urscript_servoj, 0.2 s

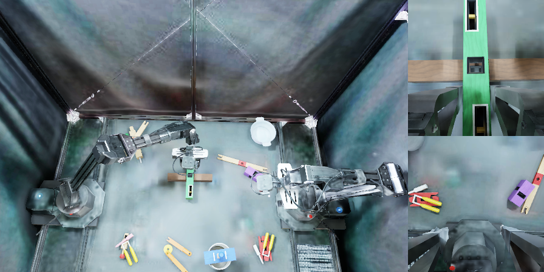R joints 2 -44 33 -2 92 1, 0 -310 250, 0 14 -99, 100 3 1, 61. L joints 30 42 -22 -26 86 125, 152 6 41, -50 1 -87, 3 100 0, 30. Camera -253 -18 1228, 43 -3 -90, 1 -100 3
servoj([0.0352, -0.7632, 0.5712, -0.0279, 1.6005, 0.0254]) # right
rq_move(2) # right
servoj([0.5158, 0.7324, -0.3798, -0.4467, 1.4974, 2.1804]) # left
rq_move(132) # left

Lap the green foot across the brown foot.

servoj([0.5258, 0.7397, -0.3670, -0.4530, 1.4839, 2.1848]) # left
rq_move(255) # left
